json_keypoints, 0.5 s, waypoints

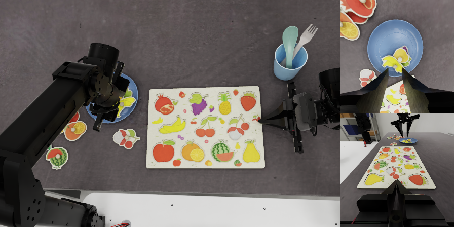R 264 -112 28, -3 91 -41, 100 3 -1, 0. L 307 253 56, 20 3 -98, 92 -34 18, 31. Camera -3 1 842, 33 14 -93, 4 -99 -13
{"right": {"points": [267.0, -221.5, 77.7, 253.5, -112.6, 28.2, 273.5, -112.1, 28.0]}, "left": {"points": [282.9, 249.7, 173.6, 330.9, 244.1, 60.7, 283.6, 261.4, 51.4]}}

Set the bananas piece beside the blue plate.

{"right": {"points": [267.2, -221.4, 77.8, 253.4, -112.5, 28.2, 273.4, -111.9, 28.0]}, "left": {"points": [286.6, 247.5, 152.9, 327.5, 240.0, 38.4, 295.1, 265.8, 32.8]}}
